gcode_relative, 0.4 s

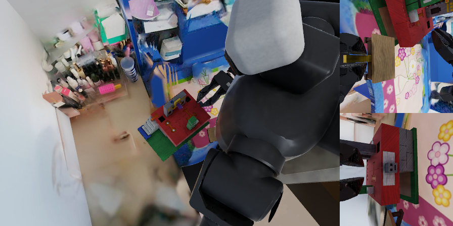R 180 -72 138, 35 77 -54, -92 39 -3, 19. L 13 13 47, 52 -66 -54, -76 -64 6, 14. Camera 111 304 1000, 17 -30 -94, -86 -51 0

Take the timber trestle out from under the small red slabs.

T1 G91 G1 X62.0 Y-68.8 Z5.4 A-6.6 B-4.6 C-3.8 S19.2
T2 G91 G1 X14.8 Y-93.3 Z2.2 A-1.8 B-2.9 C-14.2 S0.0
